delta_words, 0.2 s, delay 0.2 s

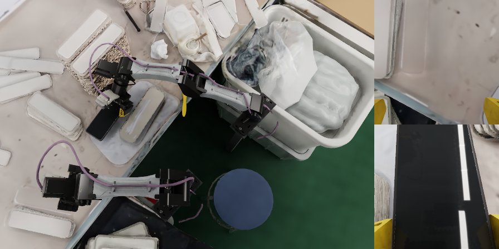R -307 1208 405, -38 74 -56, -82 1 57, 83. L -395 1056 71, -51 86 8, 15 0 99, 89. Camera 1260, 0 96 27, 100 0 0

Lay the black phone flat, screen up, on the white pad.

R left 2 down 16 near 1 tipnear 1 cw 1 tipright 1 close 13 L right 0 tipaway 0 open 1
